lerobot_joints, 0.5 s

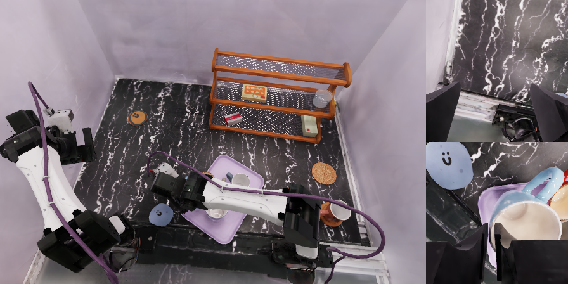R joints 78 112 94 -49 11 22, 116 114 116, 27 32 -91, 80 -60 2, 5. L joints 43 69 73 -66 14 24, 199 454 222, 49 13 -86, 27 -96 1, 89. Camera -93 7 893, 50 3 -86, 9 -100 1
{"right_j1.pos": 77.9, "right_j2.pos": 111.7, "right_j3.pos": 93.5, "right_j4.pos": -49.0, "right_j5.pos": 11.0, "right_j6.pos": 21.5, "right_grip.pos": 6, "left_j1.pos": 43.0, "left_j2.pos": 68.9, "left_j3.pos": 72.6, "left_j4.pos": -66.1, "left_j5.pos": 14.5, "left_j6.pos": 23.5, "left_grip.pos": 99}

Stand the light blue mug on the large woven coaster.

{"right_j1.pos": 77.8, "right_j2.pos": 109.7, "right_j3.pos": 95.6, "right_j4.pos": -50.3, "right_j5.pos": 10.9, "right_j6.pos": 21.0, "right_grip.pos": 0, "left_j1.pos": 43.0, "left_j2.pos": 68.9, "left_j3.pos": 72.6, "left_j4.pos": -66.1, "left_j5.pos": 14.5, "left_j6.pos": 23.5, "left_grip.pos": 100}
